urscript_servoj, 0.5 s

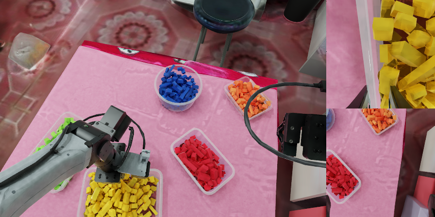R joints -12 78 98 -85 -5 -11, 276 -273 311, 45 -1 -89, 0 -100 0, 98. L joints -22 91 51 -49 8 67, 227 112 40, -4 -14 -99, -100 -2 5, 21. Camera 104 -23 702, 45 4 -89, 10 -100 0
servoj([-0.2101, 1.3552, 1.7180, -1.4755, -0.0925, -0.1915]) # right
rq_move(0) # right
servoj([-0.3797, 1.5923, 0.8950, -0.8632, 0.1473, 1.1631]) # left
rq_move(200) # left

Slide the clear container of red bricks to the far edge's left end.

servoj([-0.3896, 1.5074, 1.0413, -1.0460, 0.1441, 1.1567]) # left
rq_move(183) # left
